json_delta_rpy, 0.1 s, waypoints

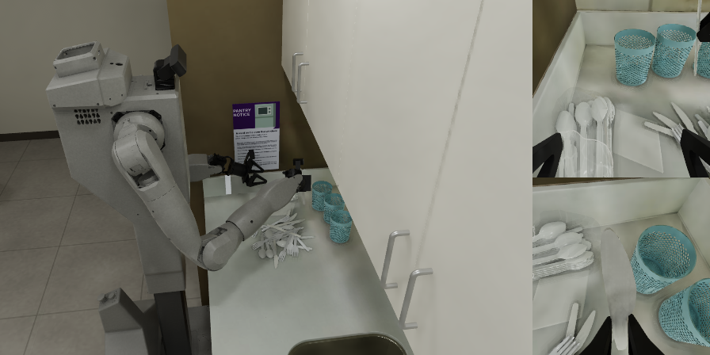R 600 115 184, 34 67 -66, 93 -33 15, 12. L 449 233 171, 93 -2 -37, -2 -100 1, 89. Camera 201 -1470 1340, 13 82 -56, 99 -15 0

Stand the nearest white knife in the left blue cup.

{"right": {"position": {"x": 69.2, "y": 68.2, "z": 30.0}, "rotation": {"roll": 0.8, "pitch": 9.1, "yaw": -6.4}, "grip": 0.06}, "left": {"position": {"x": 0.4, "y": 2.0, "z": 2.1}}}
